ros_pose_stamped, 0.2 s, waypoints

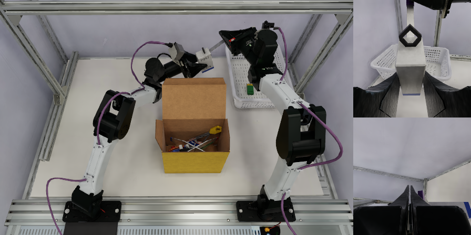R 555 -161 344, 92 40 0, 11 -26 -96, 0. L 520 -94 236, 29 -91 29, -95 -31 -3, 34. Camera -167 1 954, 51 1 -86, 0 -100 -1
right_pose: {position: {x: 0.5548, y: -0.1614, z: 0.3438}, orientation: {x: -0.641, y: 0.298, z: -0.468, w: 0.530}}
right_gripper: {position: 0.0000}
left_pose: {position: {x: 0.5202, y: -0.0937, z: 0.2355}, orientation: {x: 0.475, y: -0.358, z: 0.656, w: 0.464}}
left_gripper: {position: 0.0340}

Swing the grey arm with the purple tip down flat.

right_pose: {position: {x: 0.5580, y: -0.1746, z: 0.3125}, orientation: {x: -0.649, y: 0.295, z: -0.459, w: 0.529}}
left_pose: {position: {x: 0.5202, y: -0.0937, z: 0.2355}, orientation: {x: 0.476, y: -0.357, z: 0.656, w: 0.464}}
left_gripper: {position: 0.0000}
